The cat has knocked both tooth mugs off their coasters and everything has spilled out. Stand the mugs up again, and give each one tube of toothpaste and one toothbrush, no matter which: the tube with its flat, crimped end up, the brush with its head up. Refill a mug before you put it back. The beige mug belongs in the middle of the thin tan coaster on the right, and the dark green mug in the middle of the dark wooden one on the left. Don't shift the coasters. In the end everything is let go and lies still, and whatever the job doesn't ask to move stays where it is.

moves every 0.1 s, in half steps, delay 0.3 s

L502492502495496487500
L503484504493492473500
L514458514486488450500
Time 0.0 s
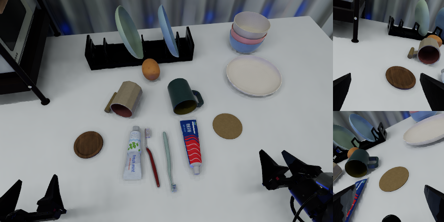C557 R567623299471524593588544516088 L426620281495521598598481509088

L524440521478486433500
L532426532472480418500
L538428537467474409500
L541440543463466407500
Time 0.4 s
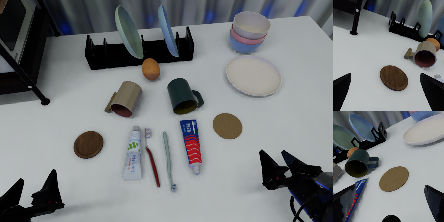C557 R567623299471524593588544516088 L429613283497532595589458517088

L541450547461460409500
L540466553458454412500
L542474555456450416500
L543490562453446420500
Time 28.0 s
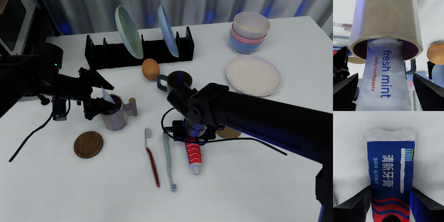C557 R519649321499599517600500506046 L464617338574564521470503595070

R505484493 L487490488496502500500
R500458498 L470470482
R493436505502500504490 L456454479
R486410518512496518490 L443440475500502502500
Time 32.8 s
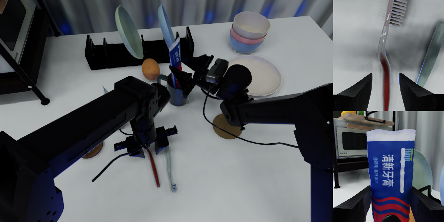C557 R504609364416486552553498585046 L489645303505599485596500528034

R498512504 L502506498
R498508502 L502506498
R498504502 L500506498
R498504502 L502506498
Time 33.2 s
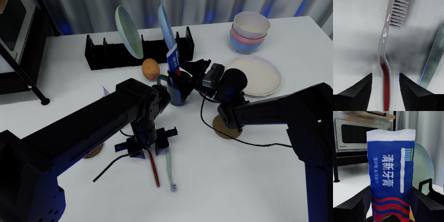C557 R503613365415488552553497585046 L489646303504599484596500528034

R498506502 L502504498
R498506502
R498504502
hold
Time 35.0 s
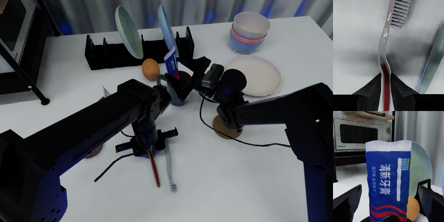C557 R503614365416487553553496584073 L489647303504599484596501528012

R567514462480500469500 L494430503516508484490
R577510449476502469500 L485398508534512470490
R578512439470506468500 L473388509545516461490
R544528417457510475500 L462378512559522459490
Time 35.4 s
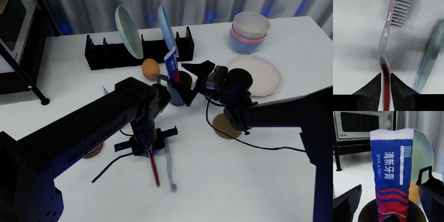C557 R510616360415504553553498585073 L489641303507599488596496526012

R518536399446516481500 L460376515572526458490
R487548379429526483500 L457376521581528466490
R470550369420534482500 L458376527588528470490
R468546369421548474500 L457380535593528481490
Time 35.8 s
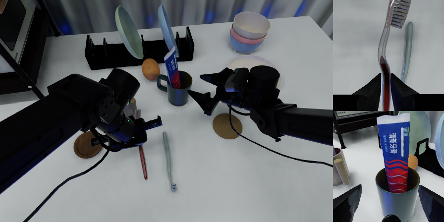C557 R520619345421530553558510581073 L480619304530593519594467511011

R475544376422558466500 L457384541596528488490
R478532386441566457500 L453398555599524498490
R477524390456566448500 L450410560600522504490
R475518404478560447500 L451440573591516511490
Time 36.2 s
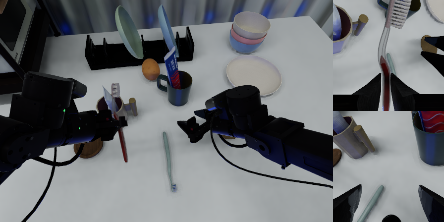C557 R513626322437562547574531559073 L472602308546571553589457481011

R476516418494552449500 L452460581585514514490
R486510448505538462500 L462492580567510516490
R494504469509526477500 L469508575551508514490
R505498493507516489500 L484506550533506510490
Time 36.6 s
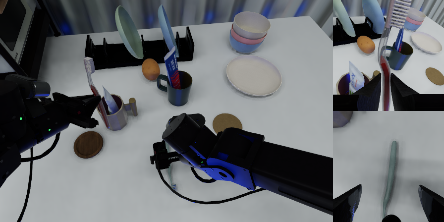C557 R503631299481588544597510521073 L459593322550533580587481454011

R506496501507508495500 L490500531524506505490
R505494507504504498500 L499490512516504502490
R503494508 L504488500510504501490
R503496506 L504486497508504501490
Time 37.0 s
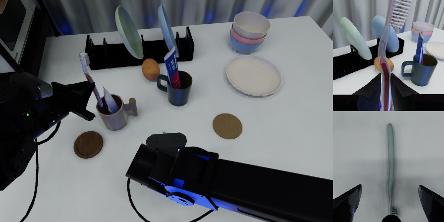C557 R502632294495588548599500512073 L454598333549522584587495451011

R503496506 L502488496506504501490
R503496506 L502488496506504501490
R502496504 L504488497506504501490
L502490496
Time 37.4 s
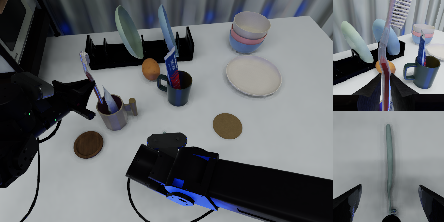C557 R503632294495587548599499511073 L454598335550519585587497450011

L502492498
L500496498
hold
hold
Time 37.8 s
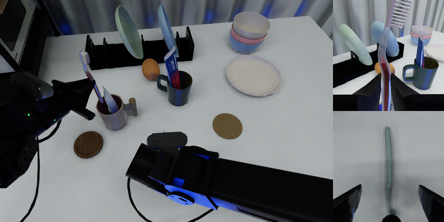C557 R503631295496587549599499511073 L455597334551518584586498449011

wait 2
R496508503502500502462 L500506502
R493516507502500502462 L500512502
R493540511502500502475 L502536504
R494558515500500500493 L502558504
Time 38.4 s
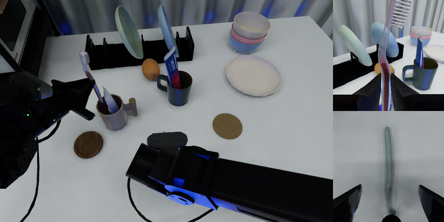C557 R503631295496587549599499510067 L455597334551517584586499448011

R496564516 L502570504496500502490
R496560514 L502568504496498502490
R497548510 L502564502
R497540508 L502562502498498504490
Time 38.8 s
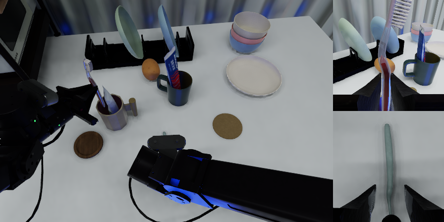C557 R502639297496587550600499509036 L454604334551518584586498448011

R497526506498498500500 L500548504
R498518502 L500538504498498502490
R498510500 L500526502
R496506498 L500518502
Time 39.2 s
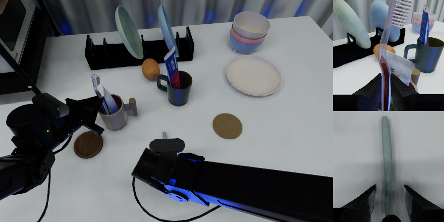C557 R503647299496586550600499509035 L455616334551521584586498449011

R496506498 L500510502
R497506496 L500508502
R497506496 L500506500
R496504498 L500508500
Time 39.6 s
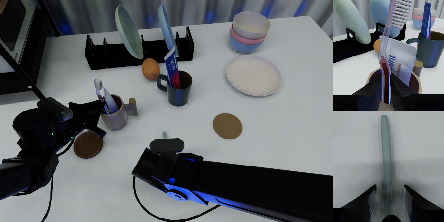C557 R503648300496586550600499509035 L455620335550521584586498449011

R498504498 L500508500
L500506502
L500504500
L500502500
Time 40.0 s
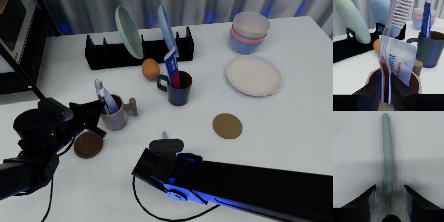C557 R502649300496587549600499510035 L455620334550521584586498449011

hold
R500500500500500500464 L500502500498500502519
R500500500500500500464 L500502500498500502519
R500500500500500500478 L500502500500500500515
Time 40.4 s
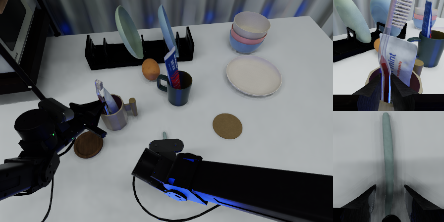C557 R502649299496587549600499510035 L455621335550521584586499449011

R500500500500500500491
R500500500500500500491
R500500500500500500491
hold
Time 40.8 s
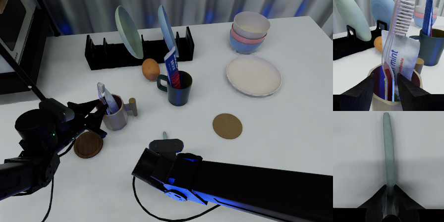C557 R502649299496587549600499510010 L455621335550522584586498450029

R502492496498500498491 L493498489
R507484495 L488494480498502500500
R511456495492508503491 L475486461500496500500
R512432499489514511491 L460482449500488502500
